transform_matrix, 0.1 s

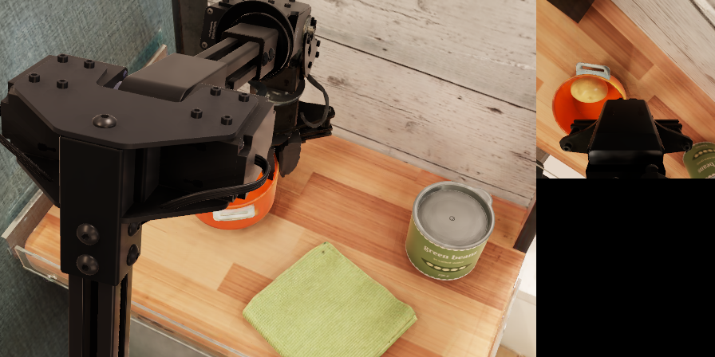R 352 79 40, 0 4 -100, 68 -74 -3, 5. Camera -21 -115 595, 52 28 -81, 47 -88 0
matrix: 0.736 0.676 -0.004 0.352 0.676 -0.736 0.042 0.079 0.025 -0.034 -0.999 0.040; gripper: 0.005

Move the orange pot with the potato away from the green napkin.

matrix: 0.738 0.674 -0.016 0.351 0.674 -0.737 0.035 0.078 0.012 -0.037 -0.999 0.059; gripper: 0.000
